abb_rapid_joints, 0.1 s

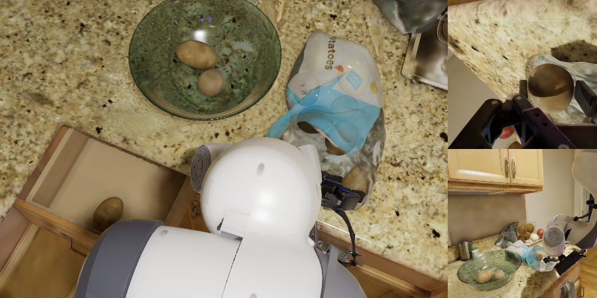R joints -7 20 -3 -135 -95 137 109, 498 -221 34, 20 -75 -63, 62 59 -51, 57. Camera 144 -32 1010, 38 5 -92, 12 -99 0
MoveAbsJ [-7.1,20.3,-3.3,-135.2,-94.6,136.7,108.6], vmax, fine, tool0;
g_MoveTo 57.2;

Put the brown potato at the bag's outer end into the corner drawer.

g_MoveTo 38.3;
